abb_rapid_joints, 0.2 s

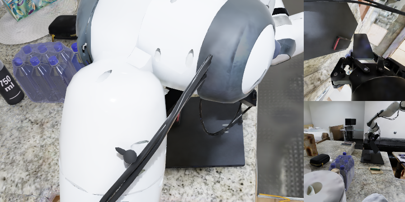R joints -44 25 14 -114 50 93 -79, 508 -57 175, 3 92 -39, -44 36 82, 75. Camera -144 -184 789, 69 21 -69, 6 -97 -24
MoveAbsJ [-44.2,25.1,14.1,-113.7,49.6,93.2,-78.6], vmax, fine, tool0;
g_MoveTo 75.3;

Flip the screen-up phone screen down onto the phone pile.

MoveAbsJ [-44.8,25.7,19.1,-115.0,52.8,96.7,-110.9], vmax, fine, tool0;
g_MoveTo 35.5;
